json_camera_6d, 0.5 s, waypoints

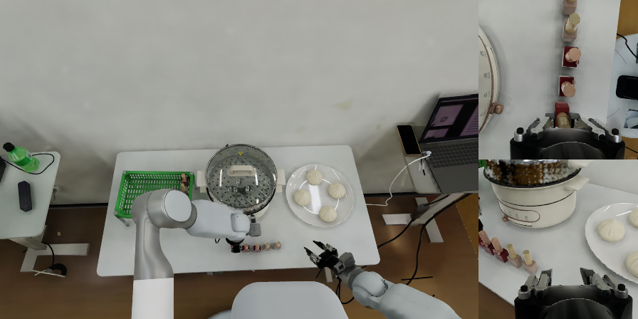R 281 339 1210, -40 -21 89, 84 -46 27, 44. L -17 371 1298, -2 49 87, 11 87 -49, 22. Camera 1348, 1 -49 -87
{"right": {"position": [0.281, 0.339, 1.210], "rotation": [-0.352, -0.861, -0.368, 0.844, -0.461, 0.272], "gripper": 0.044}, "left": {"position": [-0.017, 0.371, 1.298], "rotation": [0.994, -0.086, 0.068, 0.109, 0.867, -0.487], "gripper": 0.022}}

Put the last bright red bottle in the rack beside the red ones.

{"right": {"position": [0.281, 0.339, 1.211], "rotation": [-0.355, -0.858, -0.371, 0.840, -0.468, 0.276], "gripper": 0.044}, "left": {"position": [-0.023, 0.345, 1.258], "rotation": [0.995, -0.081, 0.065, 0.102, 0.867, -0.487], "gripper": 0.017}}
